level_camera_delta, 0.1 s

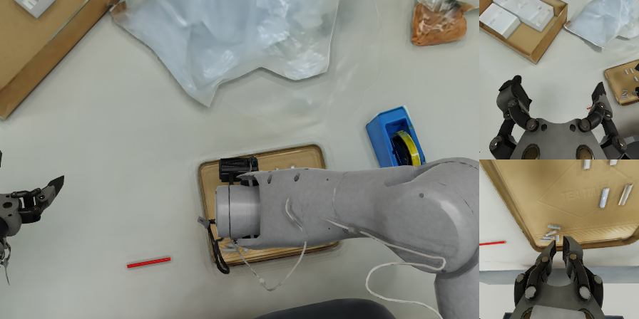R 16 1153 146, 0 100 0, 100 0 5, 12. L -336 939 214, 9 59 80, 99 1 -12, 121. Camera 1201, 0 97 24, 100 0 0

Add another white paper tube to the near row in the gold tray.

R497498490500501500501
